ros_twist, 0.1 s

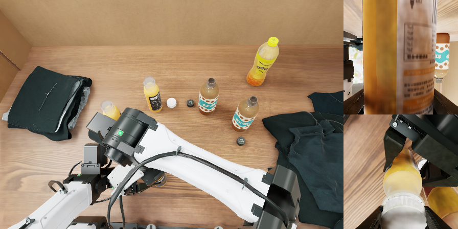R 172 99 188, 0 0 -100, 73 68 0, 38. L 173 98 97, 17 -93 -33, 98 18 0, 52. Camera 49 8 752, 44 7 -89, 4 -100 -6

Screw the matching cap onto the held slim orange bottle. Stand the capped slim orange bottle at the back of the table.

right_twist: {linear: {x: -0.001, y: 0.006, z: 0.002}, angular: {x: -0.03, y: -0.01, z: -1.54}}
right_gripper: {position: 0.027}
left_twist: {linear: {x: 0.000, y: 0.000, z: 0.000}, angular: {x: 0.00, y: 0.00, z: 0.00}}
left_gripper: {position: 0.048}
